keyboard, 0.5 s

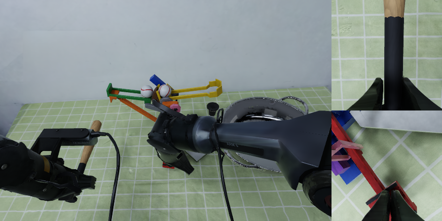R -16 501 315, -2 94 33, 70 25 -67, 0. L -219 400 188, 0 96 26, 100 1 -3, 15. Camera 547, -5 70 71, 100 7 0

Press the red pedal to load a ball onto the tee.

L> x15
